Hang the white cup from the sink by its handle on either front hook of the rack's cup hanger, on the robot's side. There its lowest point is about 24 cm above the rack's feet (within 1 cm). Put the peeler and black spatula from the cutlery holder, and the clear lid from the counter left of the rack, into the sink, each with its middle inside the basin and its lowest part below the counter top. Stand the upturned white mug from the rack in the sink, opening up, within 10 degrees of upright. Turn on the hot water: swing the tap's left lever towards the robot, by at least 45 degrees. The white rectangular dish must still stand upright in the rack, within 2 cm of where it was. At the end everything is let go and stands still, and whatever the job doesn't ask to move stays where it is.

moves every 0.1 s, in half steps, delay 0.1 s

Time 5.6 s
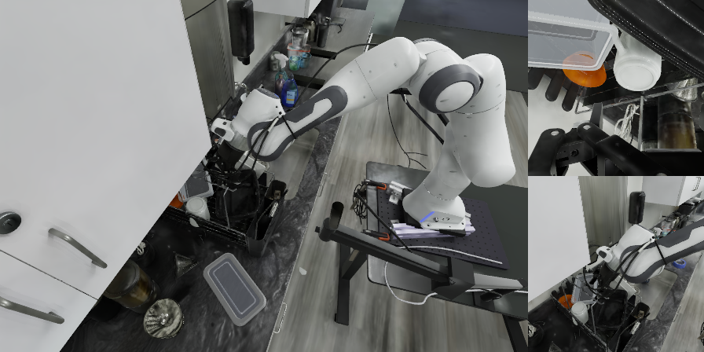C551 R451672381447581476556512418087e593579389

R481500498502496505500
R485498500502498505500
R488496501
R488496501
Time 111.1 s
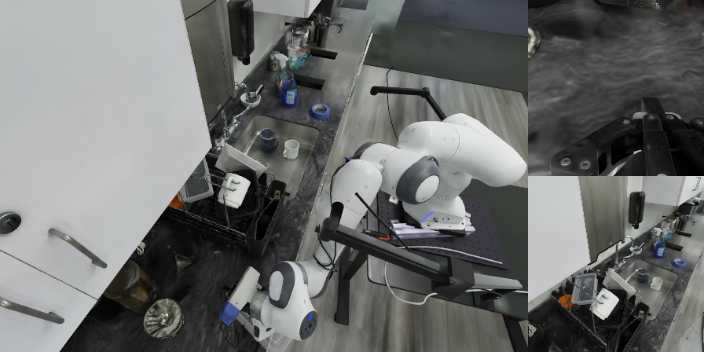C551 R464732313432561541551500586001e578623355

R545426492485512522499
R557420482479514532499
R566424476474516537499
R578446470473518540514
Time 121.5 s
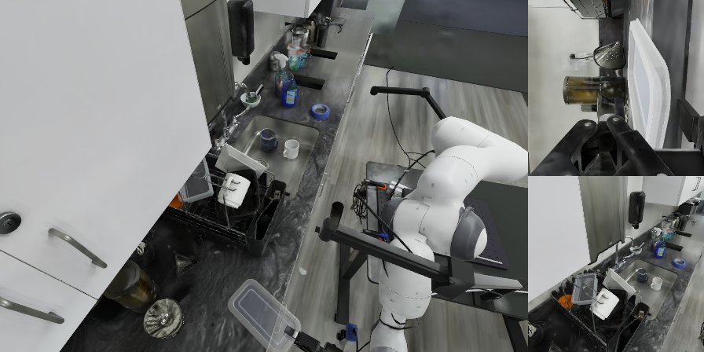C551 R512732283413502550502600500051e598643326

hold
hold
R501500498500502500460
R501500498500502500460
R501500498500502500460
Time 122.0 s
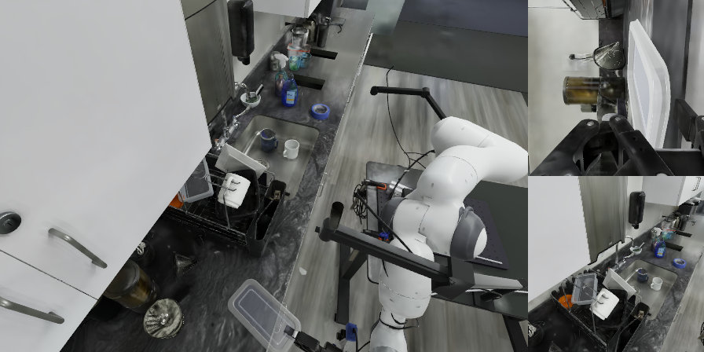C551 R512732283414502550502600499038e598643326

R501500498500502500463
R500500500500502500474
R498500499500502500484
R497500501500502500489
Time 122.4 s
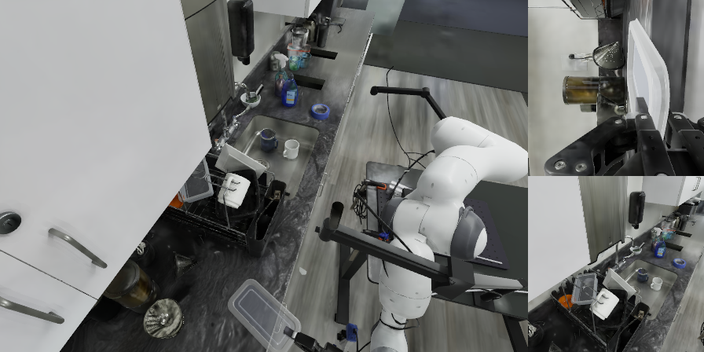C551 R512732283414502550502600499012e598643326

R497500501500502500489
R499502502502500501489
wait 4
R505470503499500497490
R512440503495498496490
R523416513495490487490
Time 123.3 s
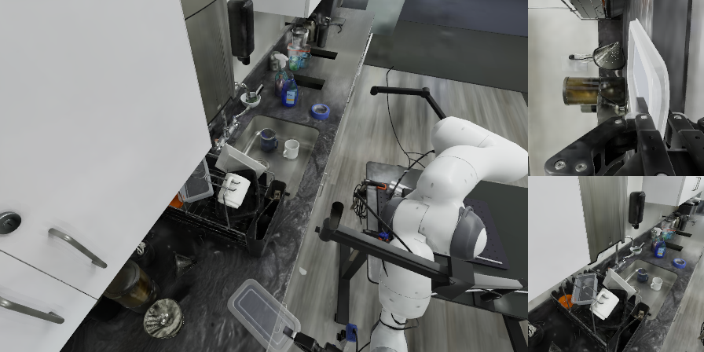C551 R512731283414503551502600498012e596639327

R531396523494482480490
R540390538494470471490
R546392552494460464490
R553398566494454460490
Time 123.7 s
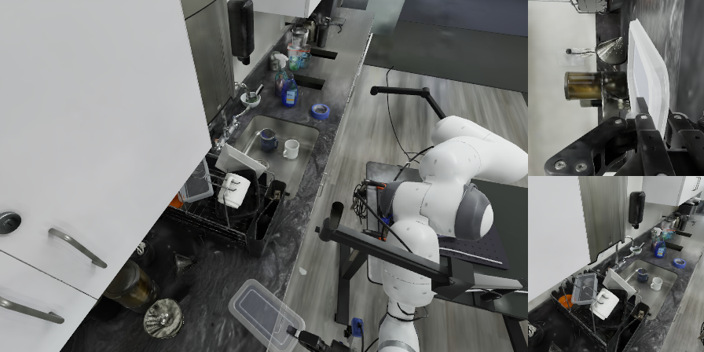C551 R514718282411514543513599495012e592621334

R568408577498450457490
R582416584501448459490
R587416584503446460490
R577406577502448463490
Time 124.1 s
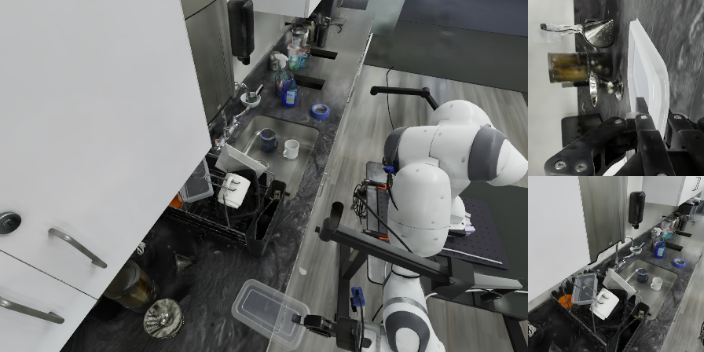C551 R520707289410536523536593494012e592593351

R568400573501450465490
R560400580502458468490
R557406586503466470490
R553418595504478471490
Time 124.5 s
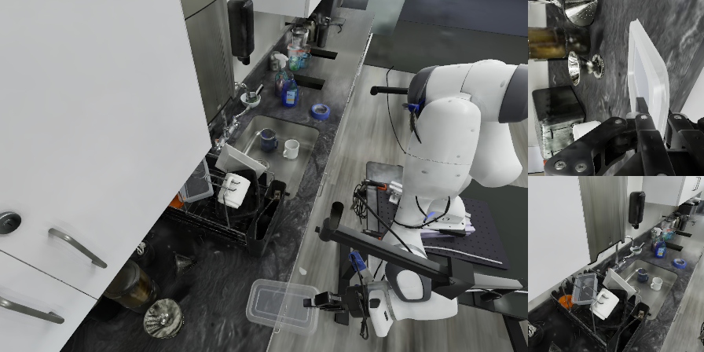C551 R527696296416555503555584501012e604572367

R552428603504490471490
R540444580504496482490
R535452582505504485490
R533460586507510481490
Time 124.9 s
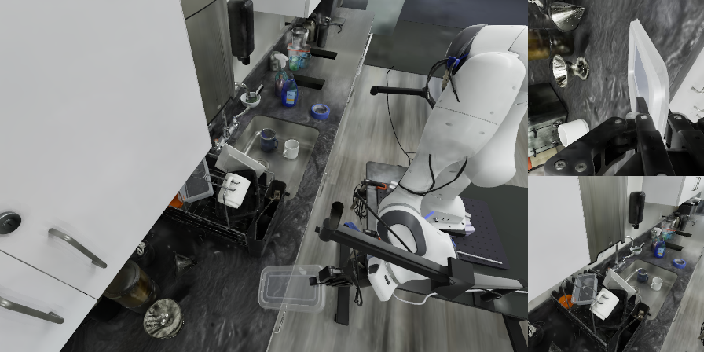C551 R531689308424565501565576503012e619561374

R528468577506512483490
R522468587508518484490
R519472597508522484490
R518476594508524484490
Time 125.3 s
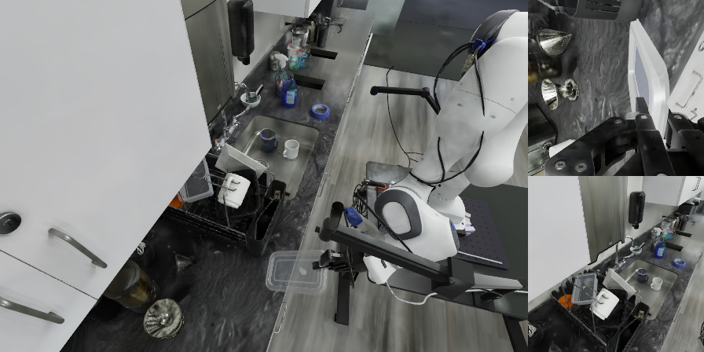C551 R534687319433573510573568498012e628557374

R517474598508526484490
R515474602508528484490
R516476595507526485490
R515476597507524485490
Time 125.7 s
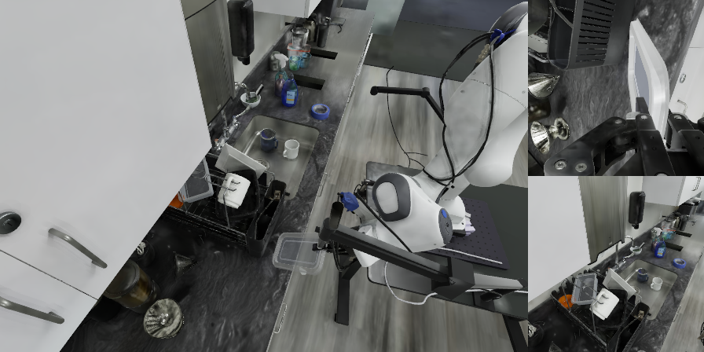C551 R535685333443579522579560488012e635555374

R515476602508526484490
R512476598507524485490
R510474602507524485490
R511476604505522485490
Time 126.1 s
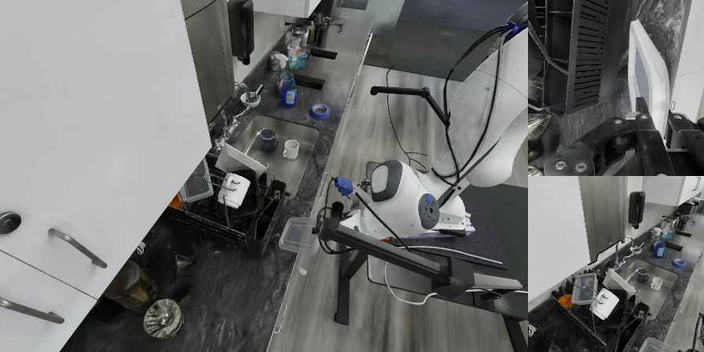C551 R537684344454584530582553479012e639554374

R511476604505522485490
R511476606503518484490
R511476606500516485490
R511476606500514485490
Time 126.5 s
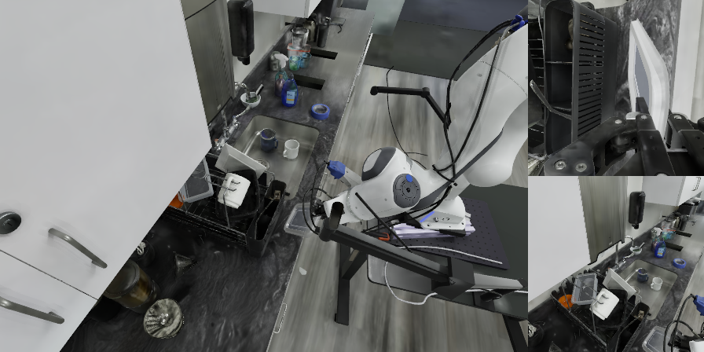C551 R537683360467588535584544469012e642554375

R512476609499512484490
R512476607496510485490
R511474606494510484490
R511478578496506489490
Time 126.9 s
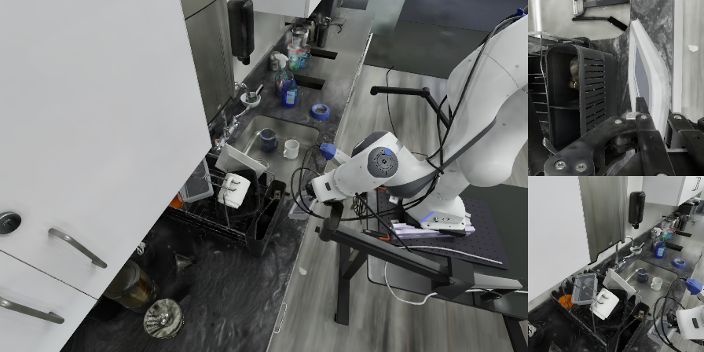C551 R537681375478592534586535462012e644553377

R509478577496504489490
R510478579494502489490
R508476592491502487490
R506476578492502490490
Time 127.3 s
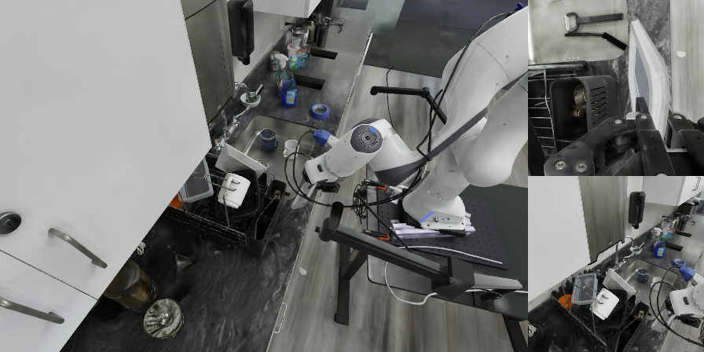C551 R538681385484594531587529459012e645553379

R501476580492502490490
R500476581492502490490
R496476591490502489490
R495480573492500490490
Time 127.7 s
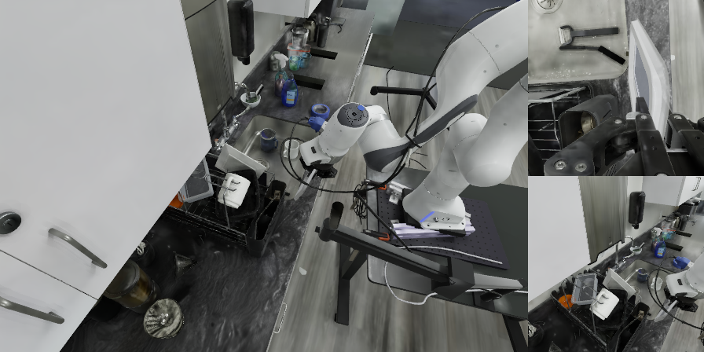C551 R539679399490596525587521456012e645553382

R488484574491498491490
R479492574491498491490
R473494582490498493490
R463500591491496496490
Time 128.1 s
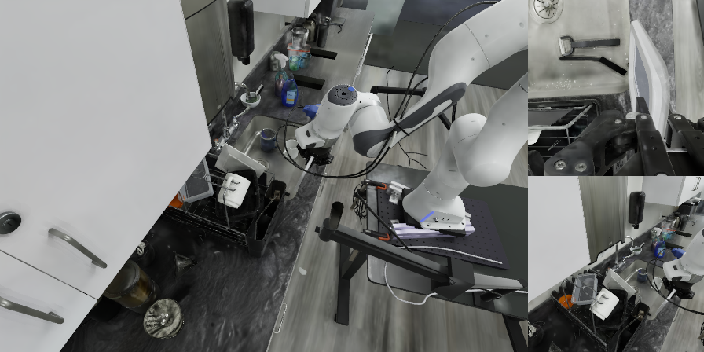C551 R537677410493597521588516455012e643553385

R454504591492494498490
R446508588493492501490
R435512580495490506490
R425516576495488511490
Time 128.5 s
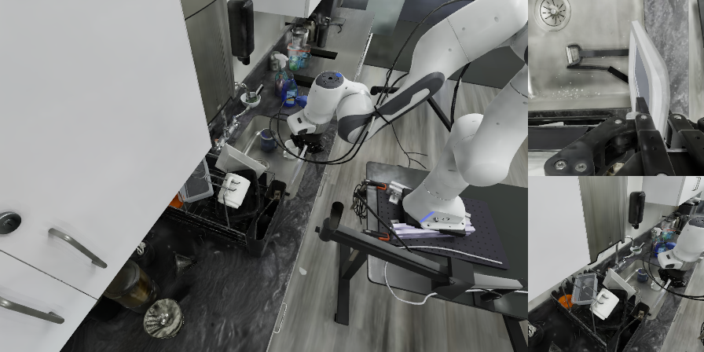C551 R532678423493598518589514457012e636554389

R419520575496486514490
R436516557497490512490
R433520555499490513490
R427524552500490515490
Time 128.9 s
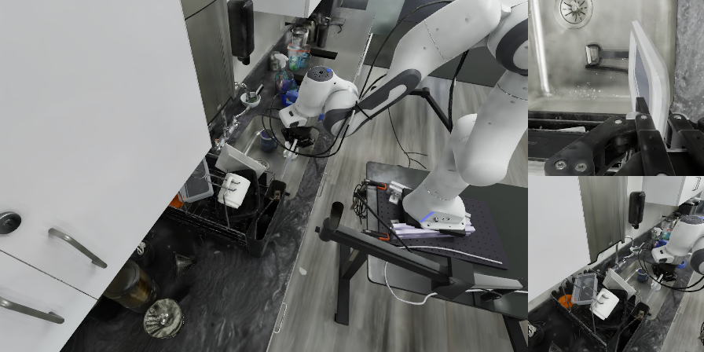C551 R523681432487598516590518461012e628557393

R418526559501488518490
R436522548500490513490
R434530549500490513490
R430536547500490515490
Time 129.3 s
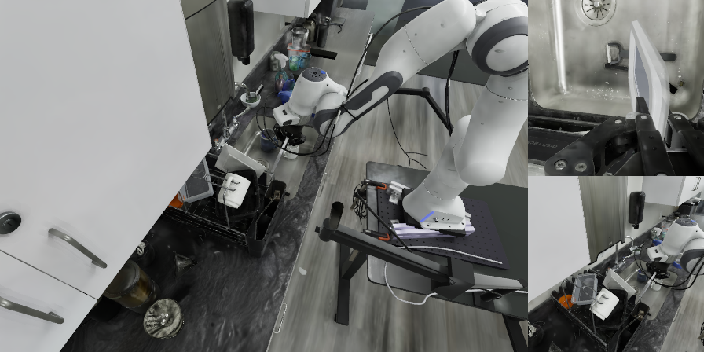C551 R515685439480597515591524466012e620560397

R419542551499490517490
R436534539500492515490
R433540535500492515490
R430546532500492515490
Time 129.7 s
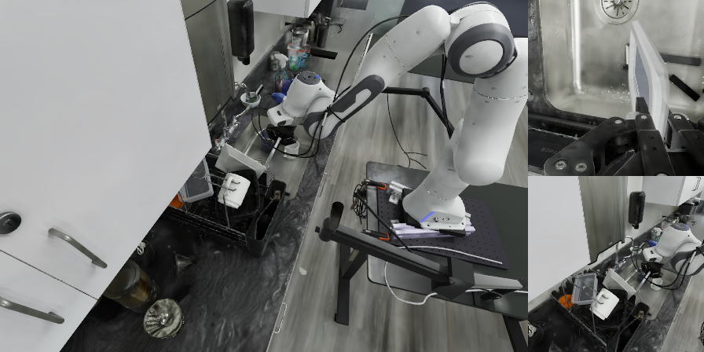C551 R508690444474596514590529469012e614564401

R423554533499492517490
R437542526499494513490
R435550525499494513490
R432554524498494514490
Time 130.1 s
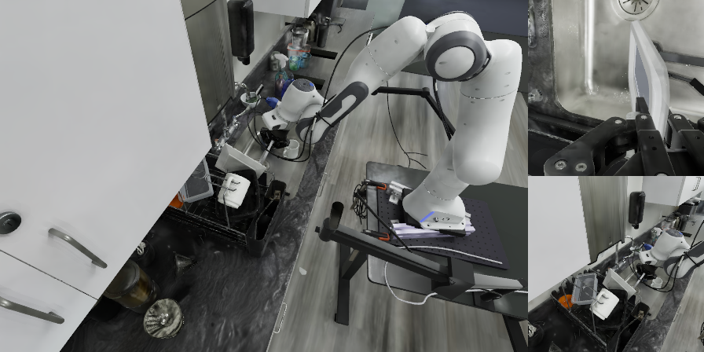C551 R499699448468594512590534471012e606572408

R425562525497494516490
R435552521498496514490
R434556524498496514490
R429558525499494517490
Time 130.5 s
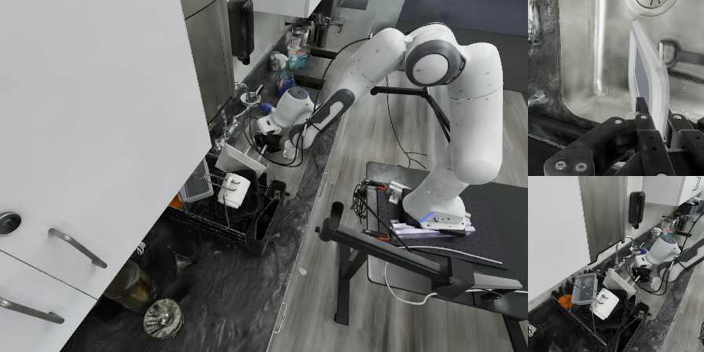C551 R492708450463592510588538472012e599580413

R422564526499494517490
R435552523500494515490
R436560524500496513490
R436564524500496513490
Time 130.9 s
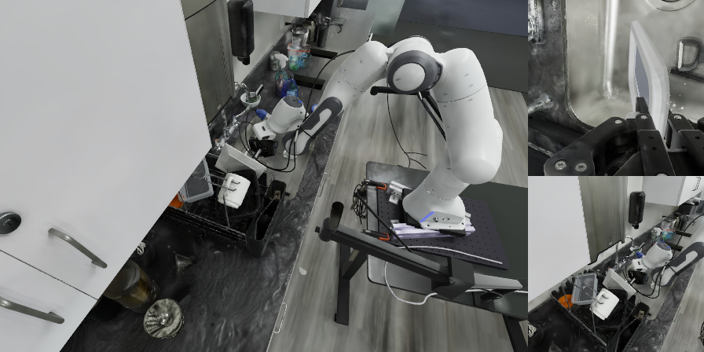C551 R484717452458590509586543473012e594589419

R458566516499494511514
R478566510498494508509
R510566502497494507519
R533562495494492508510
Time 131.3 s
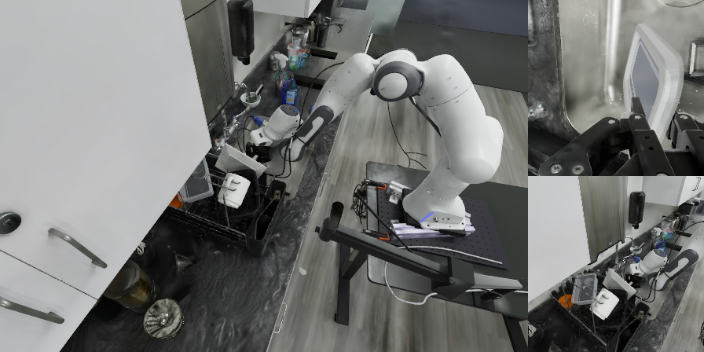C551 R481726453456589507586544473022e591597423

R544564490494492508515
R552566487494492508507
R553570485495492506513
R549574481495492506508
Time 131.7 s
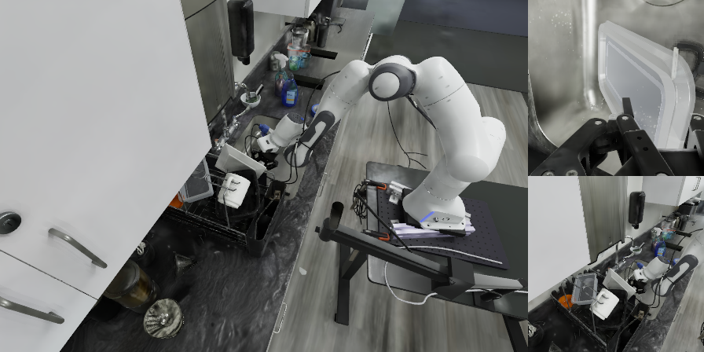C551 R489739452454589502585545473040e592605431

R532550484497494505506
R522546486499496506510
R515542487500496504510
R514542489500496504507
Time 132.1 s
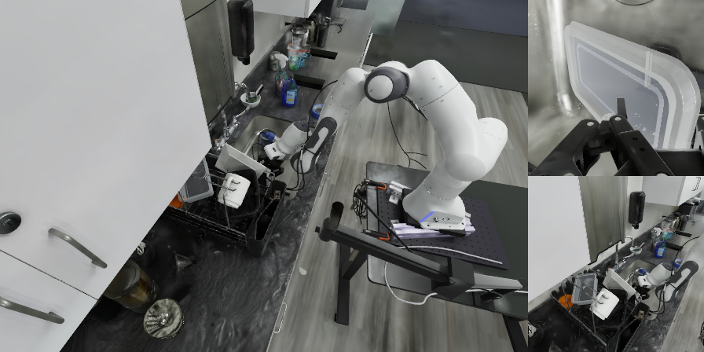C551 R494747451453588500585545473052e593610435

R510530493503496503500
R506528501503496503513
R503526503503496503513
R499524506503496503512
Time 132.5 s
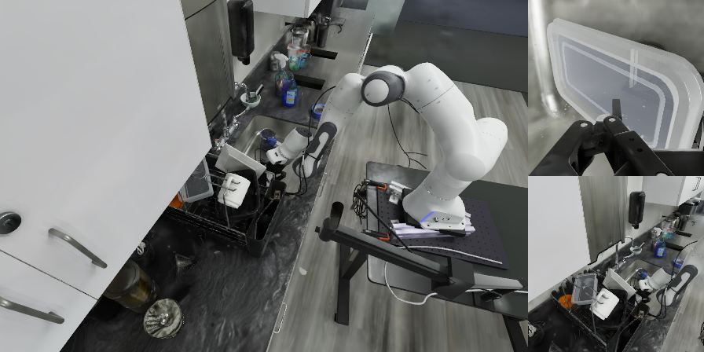C551 R496753448453588499585545473066e593614436

R497524507505496504500
R497522507505498504500
R497520505505498504500
R497520505505496504500
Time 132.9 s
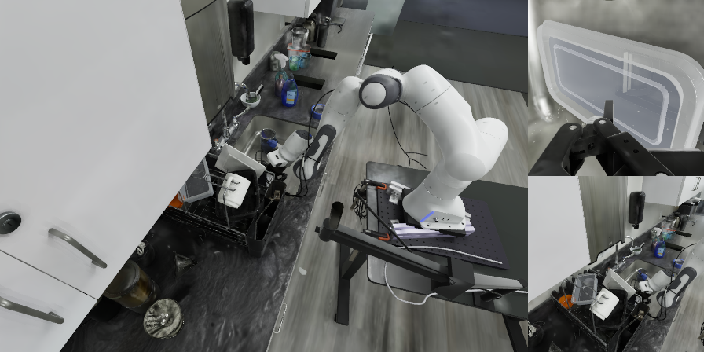C551 R497756449453588499585545473069e592617436

R496520505505496504500
R496514505503496503500
R494508504
R493502506
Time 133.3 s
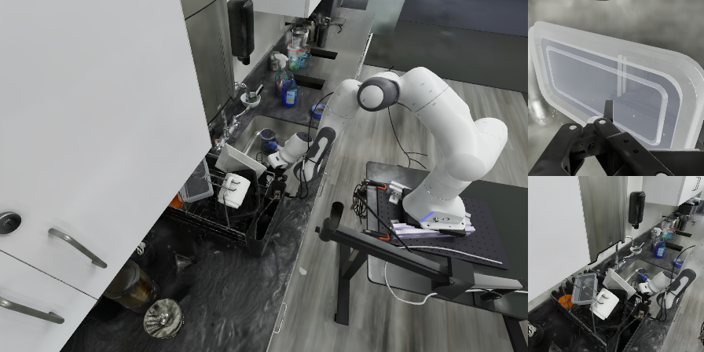C551 R497759448453588499585545473069e592619437

R495498506
R496498505
R497498503
R498500504
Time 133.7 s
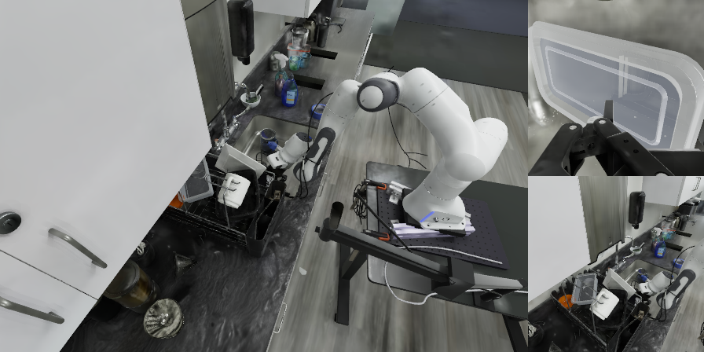C551 R496759449452588499585546474069e592620437

hold
hold
hold
hold
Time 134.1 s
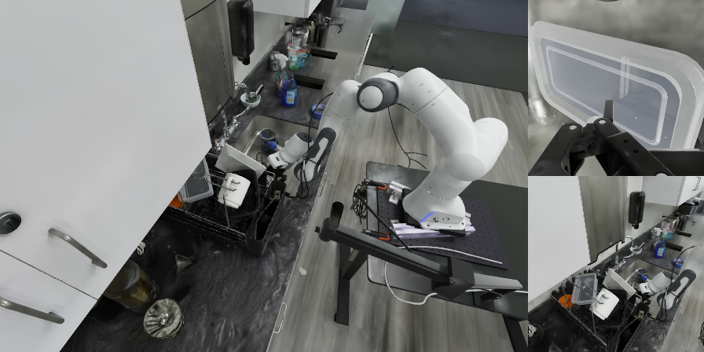C551 R496759449452588499585547475069e592620437

hold
hold
R500498500500502500519
R500498500500502500519
R500498500501502498516
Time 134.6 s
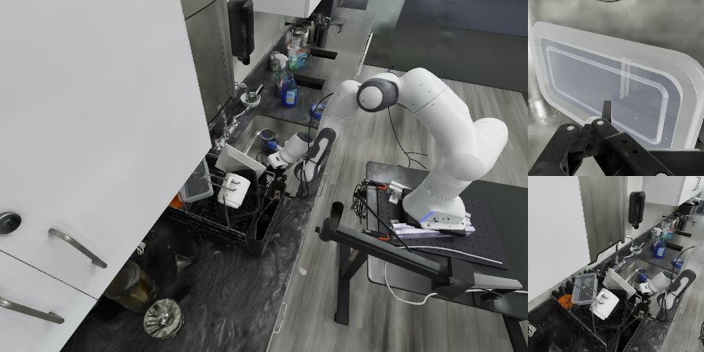C551 R496759449451587499585547475081e592620437

R501500498501502498506
hold
hold
hold
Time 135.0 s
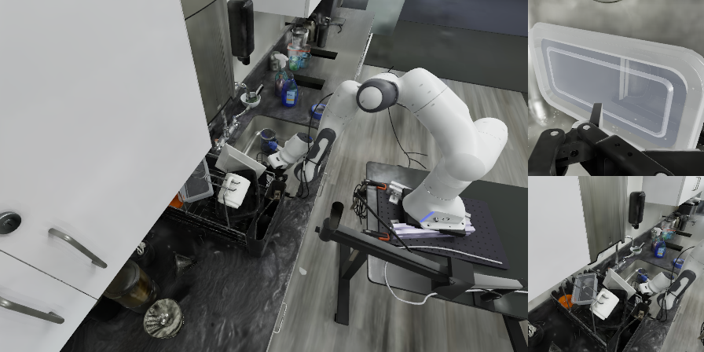C551 R496760449452588499585547475087e592620437

hold
R499496502
R501496503
R502496501
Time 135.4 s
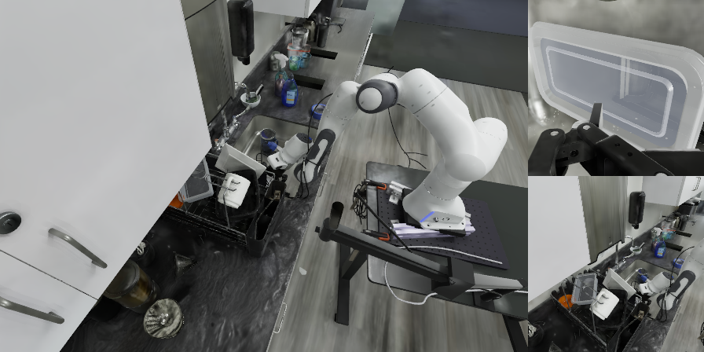C551 R496760449452588500585547475087e591620436

R512472499
R520446496500498500500
R516406499501496503500
R512372503503494503500
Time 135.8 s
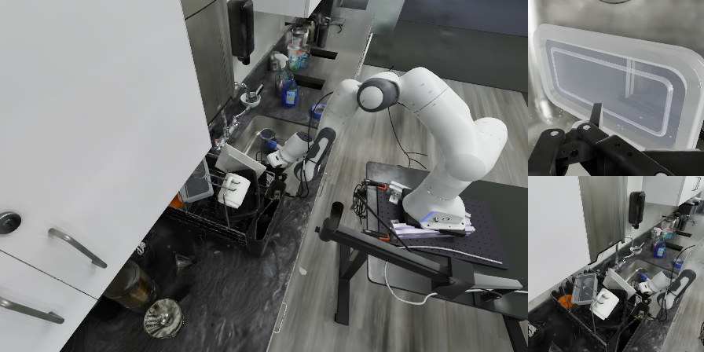C551 R495755450451587501584548475087e593616436

R498356510502490505500
R488352512503488508500
R471366515502484510500
R457380517503482512500
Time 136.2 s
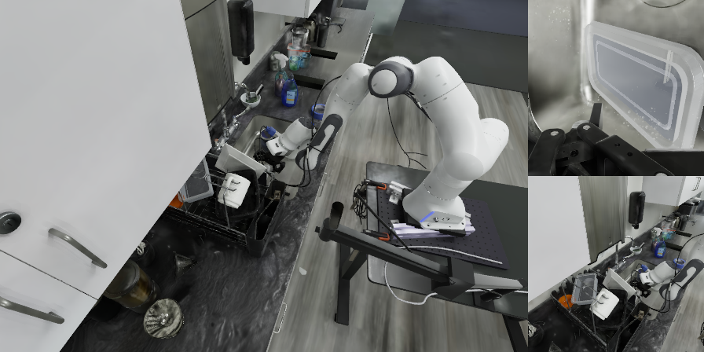C551 R490733454445583502581555480087e598605437

R438396520504482515500
R424406527508482517500
R415426527509482515500
R412444528509482513500
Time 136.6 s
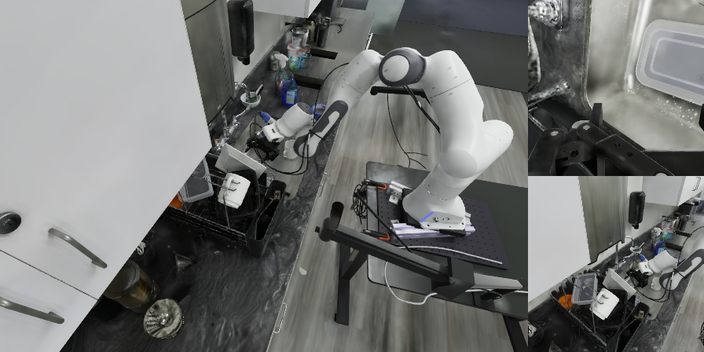C551 R479716456437578501577562487087e602601440

R418466526506484511500
R415486527506486511500
R409498531507488510500
R413504531507490510500
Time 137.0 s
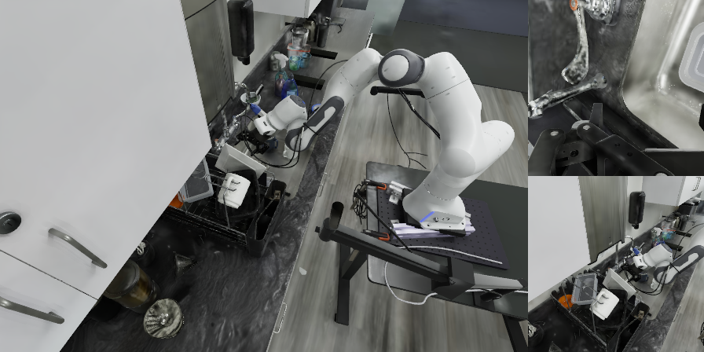C551 R468709458433574499574567493087e601605441

R406510532507492508500
R399516528508492506500
R402518527506492505500
R403528528506492505500
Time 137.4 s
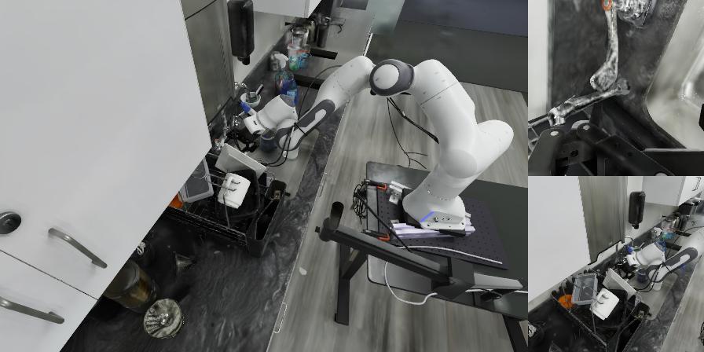C551 R455709459431572499572569497087e597615441

R415536531506494505500
R438538535505496504500
R451546535
R463546533
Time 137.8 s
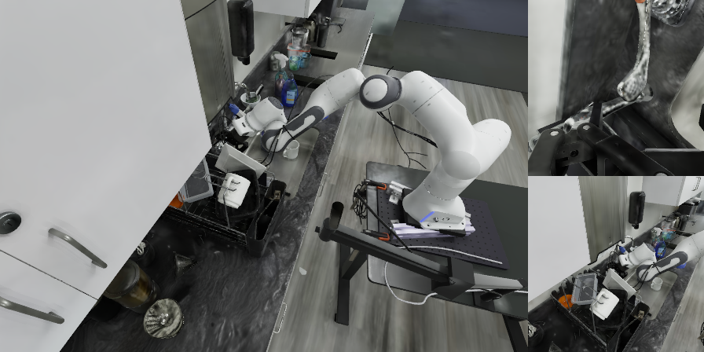C551 R445711459430571498571570499087e592625438

R470546532
R479536530
R484532530
R488530530
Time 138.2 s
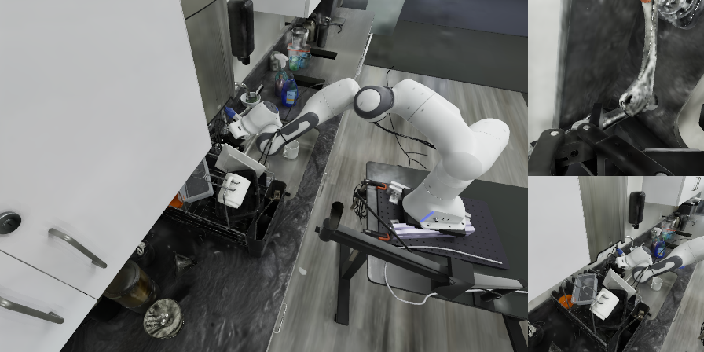C551 R440715459429570498570571499087e589634435

R491530529
R492530527
R492532527
R493532525
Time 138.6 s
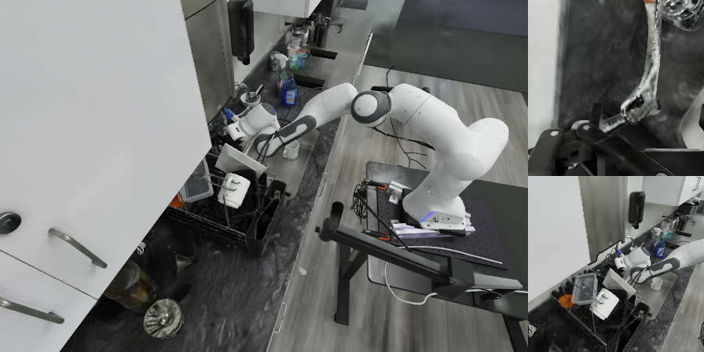C551 R438717459429570498570571499087e588638433

R496528527
R501524527
R504522528
R507520528
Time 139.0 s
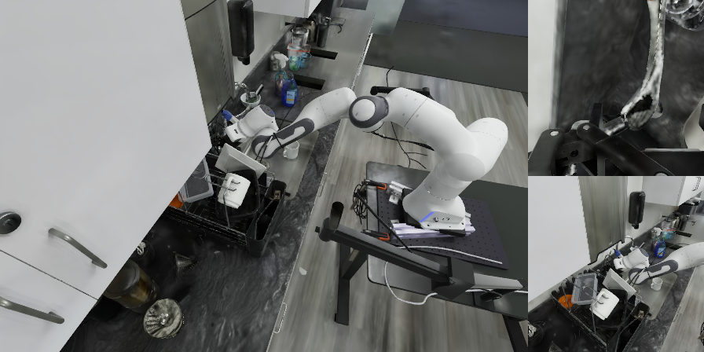C551 R437719459429570498570571499087e587641432

R507518528
R508518526
R507514523
R506510516
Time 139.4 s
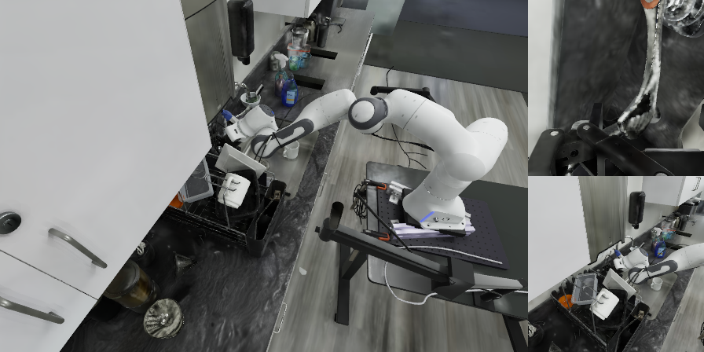C551 R437720461429571499571571500087e587642432

R505506509
R504502502
hold
R500496496
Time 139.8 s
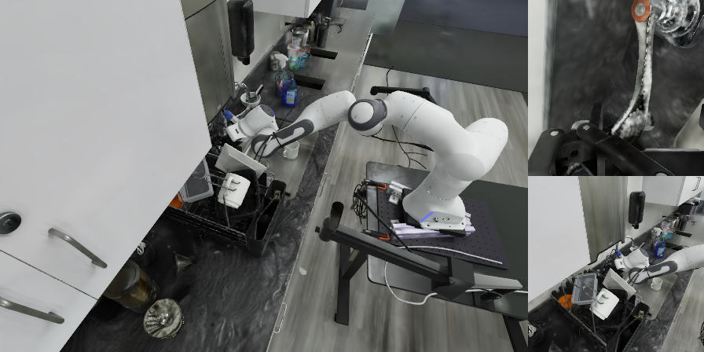C551 R438721463429571499571571500087e587644432

R502496496
R501498498
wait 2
R520500494501498498500
R539500492501494498500
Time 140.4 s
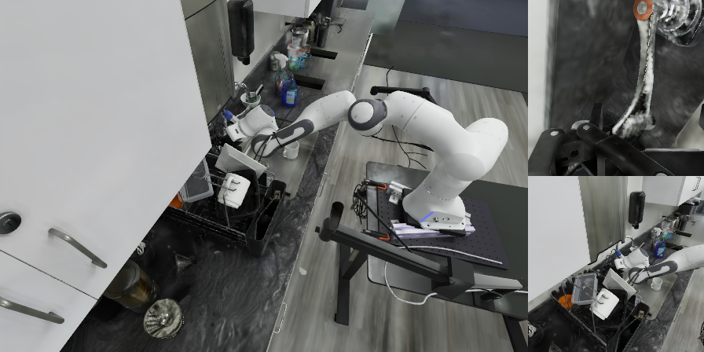C551 R438721463429571499571571501087e588643433

R557498495500492500500
R570492501500492500500
R574490507497492501500
R577492509497490501500
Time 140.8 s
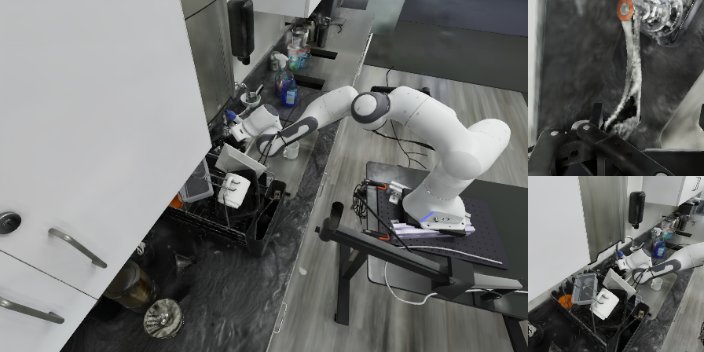C551 R444722464430571497571570504087e592640439

R573492514497490501500
R570492515499490502500
R562492518499490502500
R552494515499492502500
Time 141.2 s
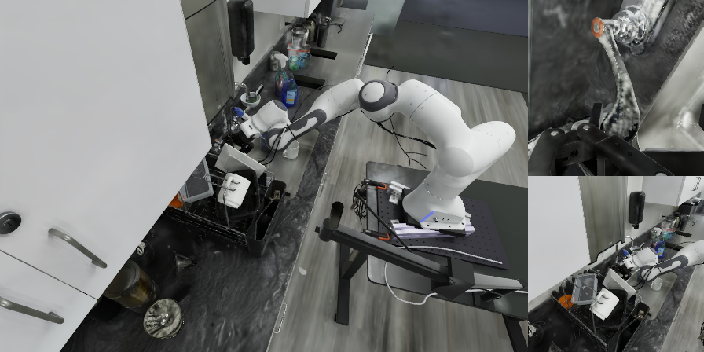C551 R453721469430571493571570507087e599636446

R543496511500492500500
R530498501500494500500
R525500498499494497500
R522502499499494497500
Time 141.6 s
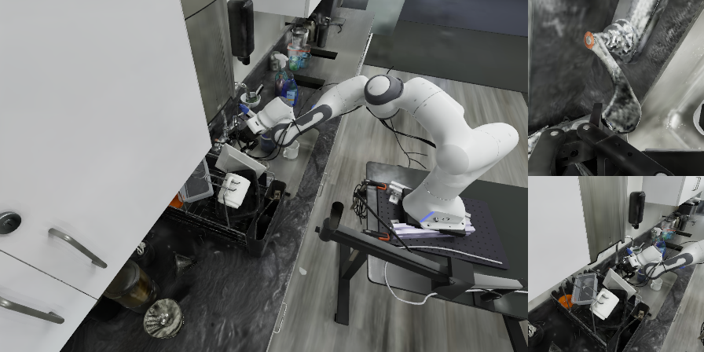C551 R457720472429570492570571508087e604635450

R522504504
R523506508
R523508508
R523508508498496499500
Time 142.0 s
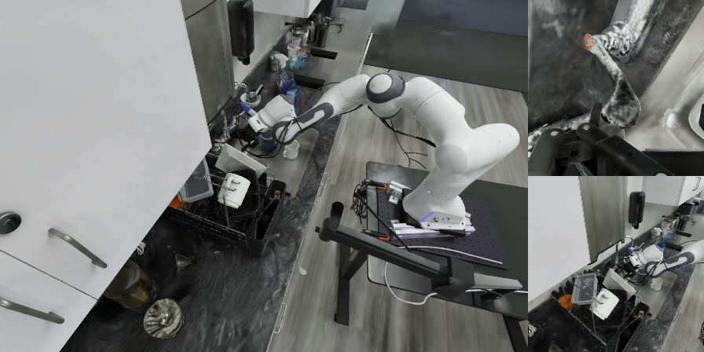C551 R459720474430571491570571510087e606635452

R518508504
R515510500e508494506
R512512497e504494502
R510512492
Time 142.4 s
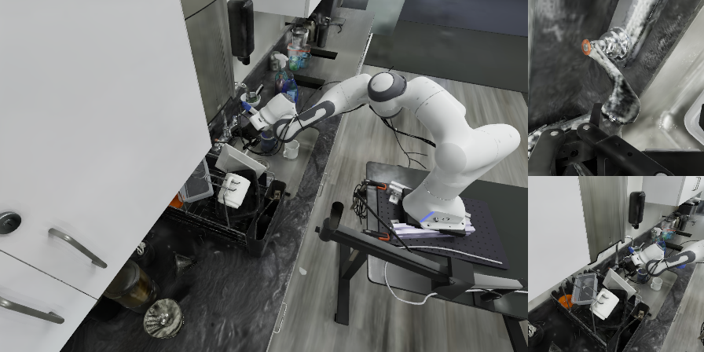C551 R460719475430570490570571511087e607635452

R510512492
R510512492
R510512492
R510512493
